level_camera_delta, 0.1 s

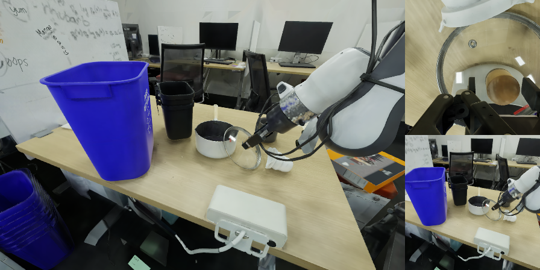R 168 314 462, -43 83 36, -64 0 -76, 60. Camera 397, 1 53 85, 100 -2 0

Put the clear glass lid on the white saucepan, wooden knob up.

R501500498500500500501
